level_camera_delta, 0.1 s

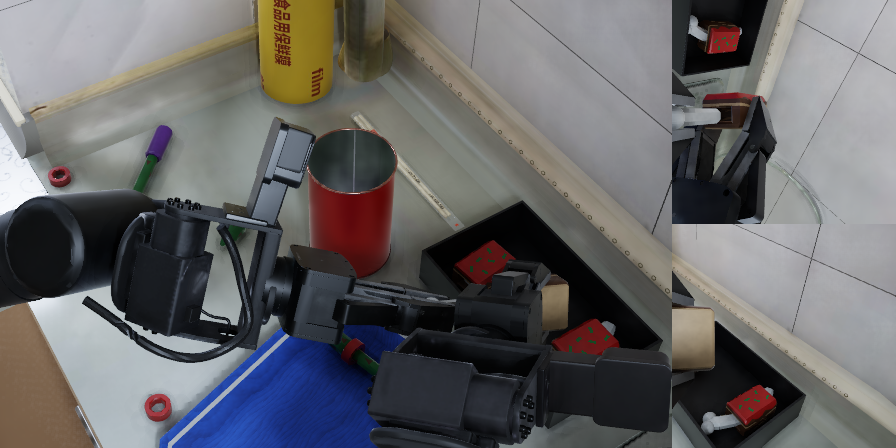R 159 654 474, 41 52 74, 2 81 -58, 42. L 77 647 459, 96 29 -1, 17 -58 -79, 16. Camera 829, 0 76 65, 100 0 0

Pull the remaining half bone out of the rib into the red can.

R494495496501497501458 L492498506502501502484
